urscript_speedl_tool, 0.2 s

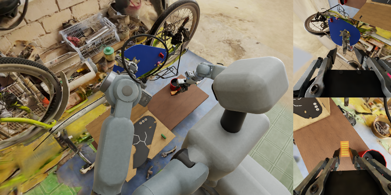R 217 1206 834, -55 84 -4, -21 -9 97, 28. L -80 590 515, -6 60 80, -59 62 -52, 54. Camera 1436, 0 84 55, 100 0 0

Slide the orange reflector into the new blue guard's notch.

speedl(in_tool([0.078, 0.010, -0.159, -0.53, 0.37, -0.26]), a=5) # right
rq_move(255) # right
speedl(in_tool([0.000, 0.000, 0.000, 0.00, 0.00, 0.00]), a=5) # left
rq_move(118) # left
